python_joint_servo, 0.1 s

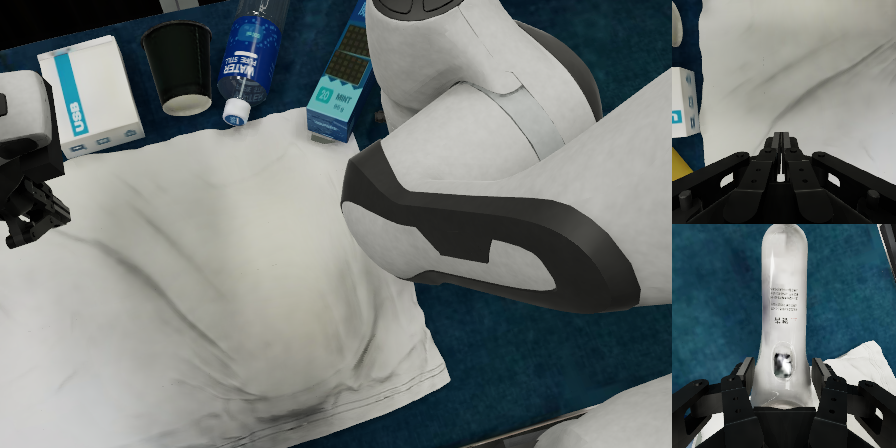R joints 6 -25 17 -168 -3 137 86, 289 -172 137, -6 -18 -98, -95 32 0, 50. L joints -5 -11 5 -159 -19 148 59, 382 222 128, 1 -19 -98, -100 -2 -1, 1. Camera -8 22 849, 39 -10 -92, -24 -97 0
right.servo_j([0.096, -0.428, 0.289, -2.928, -0.046, 2.397, 1.501])
right.gripper.move(0.050)
left.servo_j([-0.096, -0.189, 0.084, -2.777, -0.328, 2.578, 1.030])
left.gripper.move(0.001)

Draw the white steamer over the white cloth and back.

right.servo_j([0.035, -0.413, 0.229, -2.904, -0.084, 2.404, 1.408])
right.gripper.move(0.010)
left.servo_j([-0.068, -0.253, 0.075, -2.801, -0.270, 2.534, 0.972])
left.gripper.move(0.000)
